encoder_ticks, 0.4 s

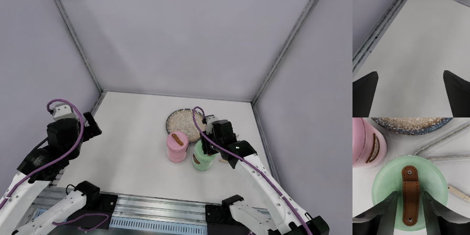R joints 24 59 51 -39 2 -1, 253 -194 182, 62 26 -74, 40 -92 1, 35. L joints -19 36 52 -41 -42 -22, 226 337 297, 85 41 -32, 45 -89 7, 89. Camera -113 -68 834, 62 4 -78, 9 -100 2
2323,2719,2629,1602,2069,2036,35,1827,2454,2641,1577,1575,1799,89

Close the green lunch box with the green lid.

2316,2747,2735,1504,2074,2045,36,1827,2454,2641,1577,1575,1799,89
